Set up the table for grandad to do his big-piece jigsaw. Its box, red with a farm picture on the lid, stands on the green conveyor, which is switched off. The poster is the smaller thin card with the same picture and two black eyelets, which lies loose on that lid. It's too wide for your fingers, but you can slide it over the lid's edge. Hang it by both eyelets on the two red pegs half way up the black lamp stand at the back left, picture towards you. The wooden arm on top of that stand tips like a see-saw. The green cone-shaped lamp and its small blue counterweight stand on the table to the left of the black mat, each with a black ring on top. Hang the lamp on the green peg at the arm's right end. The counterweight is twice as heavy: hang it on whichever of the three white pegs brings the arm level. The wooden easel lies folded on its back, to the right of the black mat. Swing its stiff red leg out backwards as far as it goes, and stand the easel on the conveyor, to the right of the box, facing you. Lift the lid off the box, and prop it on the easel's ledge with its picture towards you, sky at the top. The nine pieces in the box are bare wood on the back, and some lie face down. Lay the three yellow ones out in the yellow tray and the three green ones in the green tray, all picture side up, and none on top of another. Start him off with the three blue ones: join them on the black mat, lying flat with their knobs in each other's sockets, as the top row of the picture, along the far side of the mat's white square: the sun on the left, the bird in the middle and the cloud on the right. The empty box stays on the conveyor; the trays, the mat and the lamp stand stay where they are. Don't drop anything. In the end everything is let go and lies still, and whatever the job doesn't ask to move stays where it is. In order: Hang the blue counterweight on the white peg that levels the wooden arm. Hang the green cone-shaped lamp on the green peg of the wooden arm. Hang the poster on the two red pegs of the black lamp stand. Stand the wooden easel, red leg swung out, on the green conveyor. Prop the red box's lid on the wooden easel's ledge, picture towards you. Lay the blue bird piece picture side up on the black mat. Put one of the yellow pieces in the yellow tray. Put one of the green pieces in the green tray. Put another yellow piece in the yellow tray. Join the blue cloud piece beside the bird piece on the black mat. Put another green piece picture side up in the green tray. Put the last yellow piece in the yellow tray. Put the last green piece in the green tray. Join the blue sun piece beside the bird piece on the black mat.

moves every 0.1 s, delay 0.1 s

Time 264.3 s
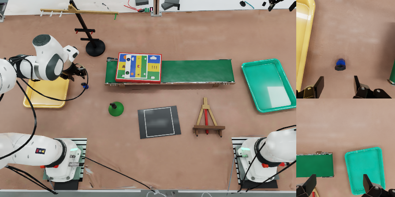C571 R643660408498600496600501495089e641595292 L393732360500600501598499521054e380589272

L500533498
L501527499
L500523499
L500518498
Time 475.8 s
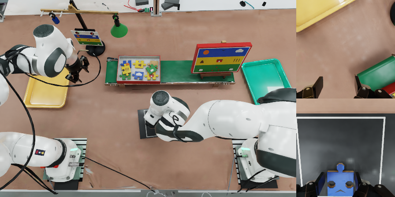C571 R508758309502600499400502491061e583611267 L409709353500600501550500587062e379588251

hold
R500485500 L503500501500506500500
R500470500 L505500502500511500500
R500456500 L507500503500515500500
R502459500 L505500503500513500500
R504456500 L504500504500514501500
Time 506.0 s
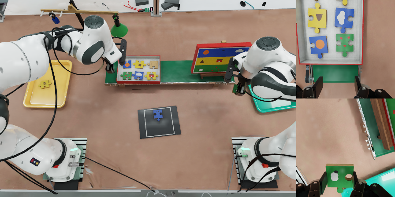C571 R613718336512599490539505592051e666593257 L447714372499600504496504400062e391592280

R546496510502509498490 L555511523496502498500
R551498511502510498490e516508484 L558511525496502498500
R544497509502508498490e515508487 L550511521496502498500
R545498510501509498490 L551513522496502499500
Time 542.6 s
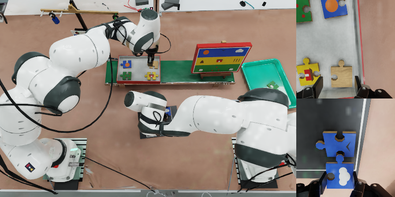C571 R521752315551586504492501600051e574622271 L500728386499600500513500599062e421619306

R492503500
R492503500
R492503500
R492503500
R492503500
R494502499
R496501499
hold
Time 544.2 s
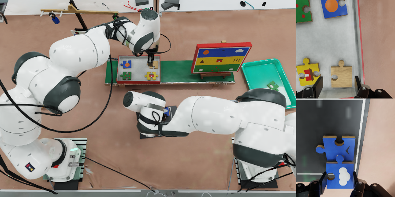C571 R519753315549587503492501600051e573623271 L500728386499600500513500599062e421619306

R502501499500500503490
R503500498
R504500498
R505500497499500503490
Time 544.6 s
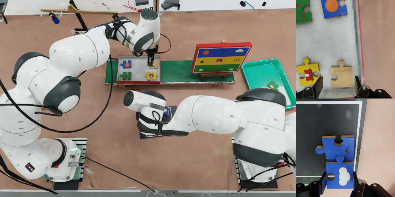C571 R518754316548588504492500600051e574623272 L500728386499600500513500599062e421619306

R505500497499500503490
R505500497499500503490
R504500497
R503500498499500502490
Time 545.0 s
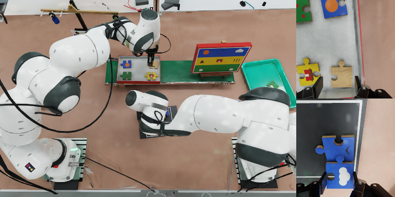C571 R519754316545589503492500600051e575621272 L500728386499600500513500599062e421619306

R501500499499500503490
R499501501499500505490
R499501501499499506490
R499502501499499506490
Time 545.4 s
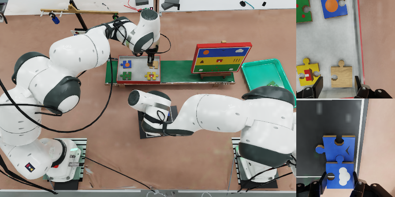C571 R519754315542591503492501600051e577619272 L500728386499600500513500599062e421619306

R499502501499499507490
R499502501499500507490
R499502501499500507490
R499502501499499508490
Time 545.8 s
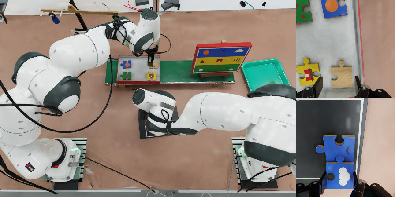C571 R519755315535593502492501600051e579616272 L500728386499600500513500599062e421619306

R499503501499499508490
R499503501499499508490
R499503501499499508490
R499503501499499508490
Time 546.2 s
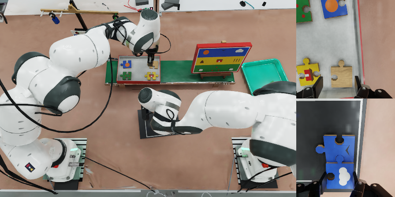C571 R520756315528596501492501600051e582613273 L500728386499600500513500599062e421619306

R499503501499500508490
R499502501499500509490
R498502501499499509490
R498502501499499509490
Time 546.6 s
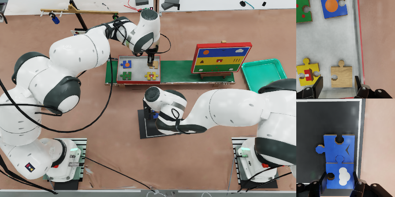C571 R520757315520598500492501600051e584611273 L500728386499600500513500599062e421619306

R498502501499499508490
R498502501499499508490
R498502501499499508490
R498502501499499508490
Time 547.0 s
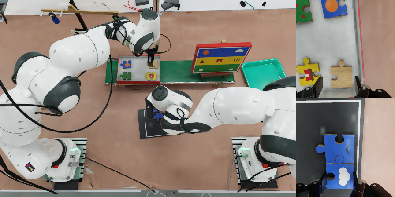C571 R520758315512599499492502600051e587609274 L500728386499600500513500599062e421619306

R498501501499499506490
R498500501499499503490
R498500501
R497499501
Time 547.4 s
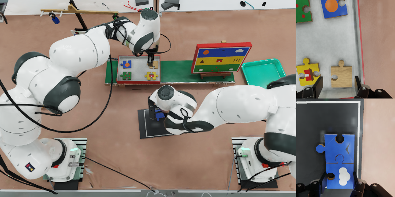C571 R520759315506600499492502600051e588608275 L500728386499600500513500599062e421619306

R496499501
R496499501
R496499501
R496499501
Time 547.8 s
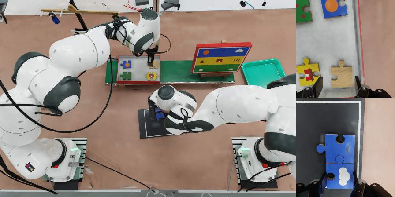C571 R520759315506600498491502600051e588608275 L500728386499600500513500599062e421619306

R497499502
R497499502
R497500502
R498500501
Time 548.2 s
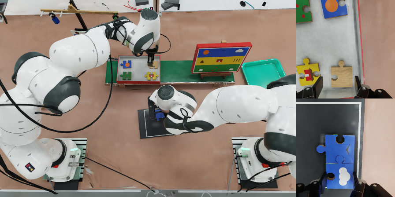C571 R519758315506600498491502600051e588608275 L500728386499600500513500599062e421619306

hold
hold
hold
hold
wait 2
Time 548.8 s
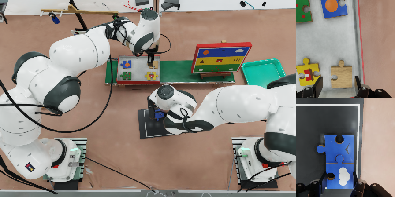C571 R519758315506600498491502600051e588608275 L500728386499600500513500599062e421619306

hold
hold
hold
hold
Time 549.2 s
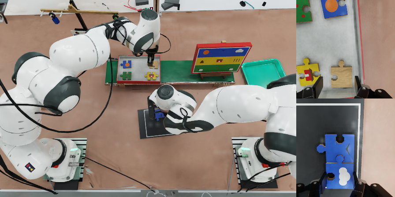C571 R519758315506600498491502600051e588608275 L500728386499600500513500599062e421619306

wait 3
L500507501
L500515501
L500514501
L499517501
L499516500
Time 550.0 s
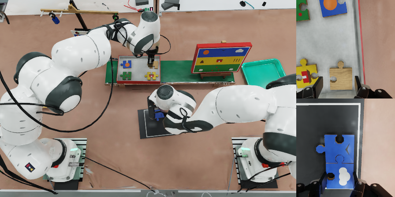C571 R519758315506600498491502600051e588608276 L500732386499600500513500599062e422620306

L499514500
L499510500
L499508500
L499507499
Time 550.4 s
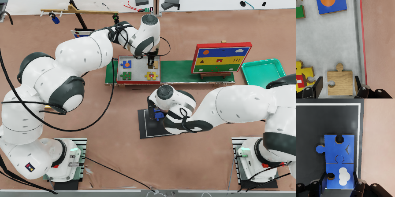C571 R519758315506600498491502600051e588609276 L500736386499600500512500599062e423622307

L499508499
L499509499
L499510499
L499507499
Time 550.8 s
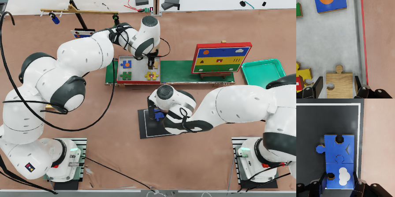C571 R519758315506600498491502600051e588609276 L500738387499600500512500599062e423623308

L499504499
L499501499
hold
hold
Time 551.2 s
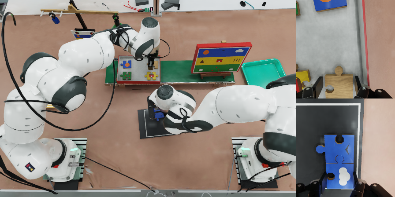C571 R519758315506600498491502600051e588609276 L500739387499600500513500599062e423624308

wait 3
L499499499500500500460
L499499499500500500460
L499499499500500500460
L498498496500500501460
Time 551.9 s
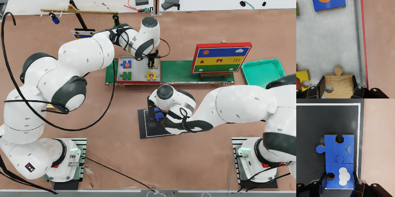C571 R519758315506600498491502600051e588609276 L500739387499600500513500599051e423624308

L498498496500500501460
L499498497500500500460
L499497497
L499497497
L499497497
L499497497
L499497497
L499497497
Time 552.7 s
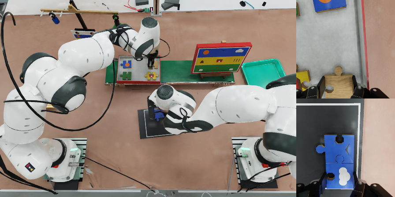C571 R519758315506600498491502600051e588609276 L499739387499600500513500599051e423623308

L499498498
L500499498
hold
hold
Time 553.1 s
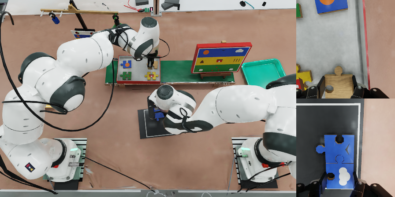C571 R519758315506600498491502600051e588609276 L499738386499600500513500599051e423622308

hold
hold
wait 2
R500500500501500500514 L501485501
R500500500501500500510 L501470501
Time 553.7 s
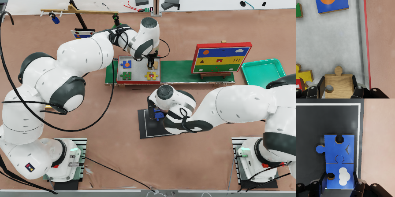C571 R519758315506600498491502600051e588609276 L499738386499600500513500599051e423622307

R500500500501500500510 L500456501
L499459499
R500476500 L498450494498498499490
R500452500 L499444490496495496490
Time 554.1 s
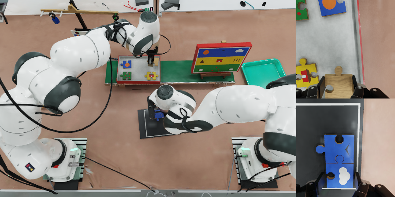C571 R519758315506600498492502600061e589607275 L500726386501600502513498599051e420617305

R501438500 L499455486495493493490
R504431500 L497469483495491490490
R507433500 L495484481494490489490
R509451501 L494495484495492492490
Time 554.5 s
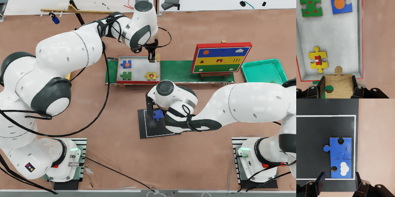C571 R517741315504600498492502600061e596602273 L502714383511599498505501600051e416612301

R510457501500500499509 L496498484496492491490
R511460502500501500509 L499497483496491489490
R511456503500502501508 L501495481496490487490
R511463503 L499495484496493490490
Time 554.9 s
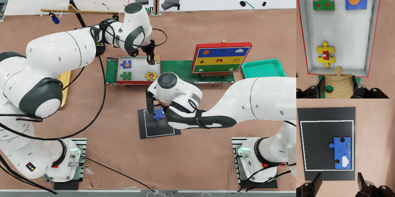C571 R517729316502600497494503600070e605597272 L502714379522597496496505600051e412607298

R513466504499505507500 L498492481496492488490
R514470506498509512500 L500490478495490484490
R516477507496512517500 L501489474494487481490
R516481507495514521500 L499489471494486480490
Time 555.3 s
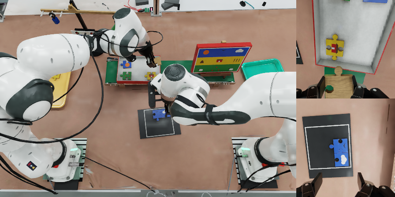C571 R517720318492600496501505600070e614594272 L504712373538592494487512598051e408603295

R516484507494514522500 L498488469493486480490
R516485507494514523500 L499487468492486480490
R515485507495513522500 L499487469492487480490
R514485507495513522500 L500486470491488480490
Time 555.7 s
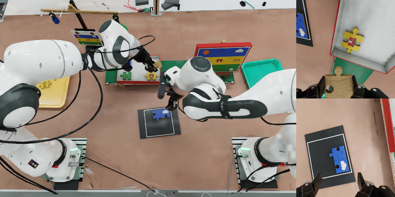C571 R519716321469595493517513598070e623591272 L505710364558581494475525594051e403599290

R513485507495512522500 L501486471490489480490
R512484507495512523500 L503485471490489480490
R511483507494512523500 L504484471489490480490
R511483506493511522500 L506482470487492479490
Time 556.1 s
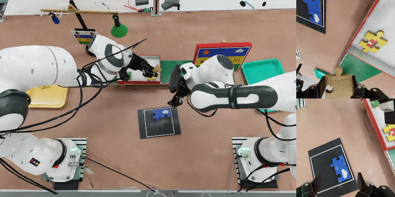C571 R521713325447584493527525593070e630590272 L505709356574567496469540586051e399596286

R510482506493510522500 L507479470486493477490
R509481507492510522500 L507478471486494476490
R508480506491509523500 L507478472486494476490
R507480505490508524500 L508478472486495476490
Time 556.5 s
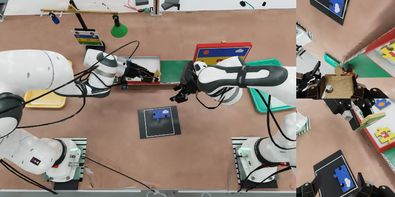C571 R524710328431572495532537587070e635590273 L506707349586551495471556578051e397595284

R506479505489507524500 L508477472485495476490
R506478506488507524500 L508477472485495476490
R506478506488506525500 L508476473485495476490
R507478507488506525500e510500502 L507477473485494476490
